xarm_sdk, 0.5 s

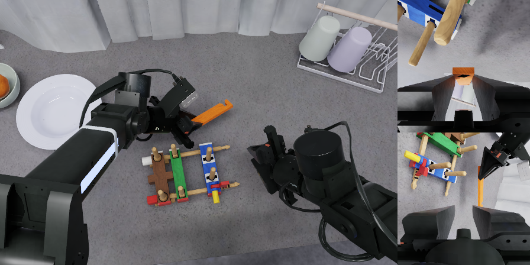R 302 -156 184, 65 30 -70, 69 16 71, 28. L 438 -73 112, 5 -76 -64, 92 28 -26, 26. Camera 157 6 756, 36 -11 -92, -29 -96 1
right.set_servo_cartesian([302.4, -156.5, 183.6, 134.6, -6.0, 108.7])
right.set_gripper_position(262)
left.set_servo_cartesian([438.0, -73.2, 112.0, -157.9, 46.0, 123.4])
left.set_gripper_position(244)

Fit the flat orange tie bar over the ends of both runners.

right.set_servo_cartesian([317.4, -144.6, 201.1, 123.6, 0.3, 112.2])
right.set_gripper_position(268)
left.set_servo_cartesian([392.5, -46.1, 155.3, -147.6, 53.8, 123.1])
left.set_gripper_position(0)
